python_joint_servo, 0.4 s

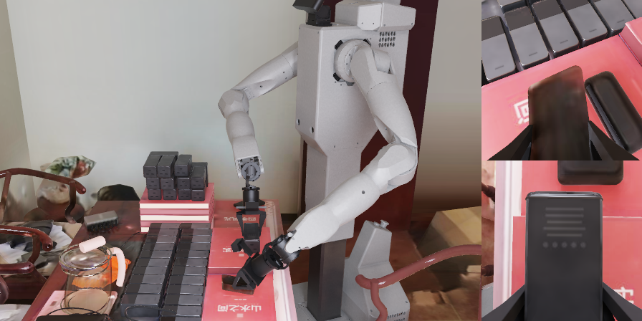R joints -63 -2 102 74 -76 -45 -11, 481 303 161, 14 42 -89, 94 -33 -1, 54. L joints 16 55 -31 -61 29 5 47, 601 507 120, 50 -49 -71, -70 -71 0, 44. Camera 1053 1762 996, -32 -88 -34, -94 34 0
right.servo_j([-1.099, -0.037, 1.775, 1.296, -1.332, -0.781, -0.190])
right.gripper.move(0.054)
left.servo_j([0.282, 0.964, -0.546, -1.067, 0.513, 0.093, 0.819])
left.gripper.move(0.044)

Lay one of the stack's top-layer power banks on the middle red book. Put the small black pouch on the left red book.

right.servo_j([-1.045, -0.004, 1.770, 1.215, -1.271, -0.769, -0.152])
right.gripper.move(0.014)
left.servo_j([0.337, 0.909, -0.577, -0.923, 0.475, 0.009, 0.862])
left.gripper.move(0.002)
